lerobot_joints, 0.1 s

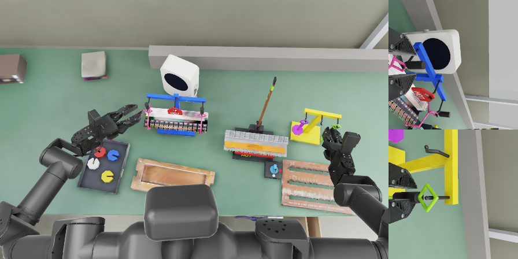R joints -41 -94 88 -97 -96 -22 -10, 470 -599 144, 85 -16 -49, -18 -98 -1, 17. L joints -6 59 -22 -107 50 4 -24, 513 184 223, 64 -74 -20, -76 -66 2, 31. Camera 0 -30 1278, 38 -1 -92, 1 -100 1
{"right_j1.pos": -40.9, "right_j2.pos": -93.8, "right_j3.pos": 87.8, "right_j4.pos": -96.7, "right_j5.pos": -96.0, "right_j6.pos": -22.4, "right_j7.pos": -9.6, "right_grip.pos": 16, "left_j1.pos": -6.2, "left_j2.pos": 59.1, "left_j3.pos": -21.5, "left_j4.pos": -106.6, "left_j5.pos": 50.3, "left_j6.pos": 4.5, "left_j7.pos": -24.4, "left_grip.pos": 29}

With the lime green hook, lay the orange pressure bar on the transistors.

{"right_j1.pos": -40.8, "right_j2.pos": -93.6, "right_j3.pos": 87.9, "right_j4.pos": -96.5, "right_j5.pos": -96.1, "right_j6.pos": -22.0, "right_j7.pos": -9.6, "right_grip.pos": 29, "left_j1.pos": -6.2, "left_j2.pos": 59.1, "left_j3.pos": -21.5, "left_j4.pos": -106.6, "left_j5.pos": 50.3, "left_j6.pos": 4.5, "left_j7.pos": -24.4, "left_grip.pos": 29}
